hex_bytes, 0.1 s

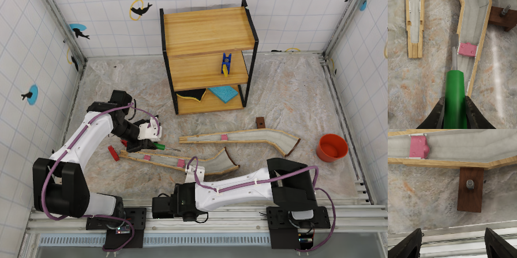R -43 873 254, -3 87 50, 99 11 -13, 60. L -168 819 401, 55 83 -1, -2 0 -100, 18. Camera 951, -3 87 49, 100 4 0

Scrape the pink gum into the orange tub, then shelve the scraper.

8008008008008008005F180F81E7FE8037F580FF46
